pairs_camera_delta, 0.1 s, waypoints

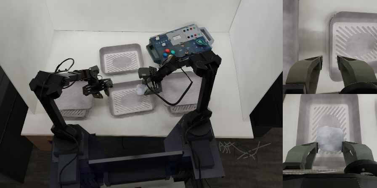R 16 -24 1337, -55 51 66, -18 -85 50, 50. L -191 9 1323, 26 45 85, 95 -28 -15, 29. Camera 1233, 0 -50 -86

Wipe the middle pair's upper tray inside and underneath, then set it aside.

R: position x=+7 y=+20 z=+33 rotation rx=-0.5 ry=+0.2 rz=+0.2 grip=-20 | L: position x=+6 y=+14 z=+24 rotation rx=-0.4 ry=-0.2 rz=+0.1 grip=+1
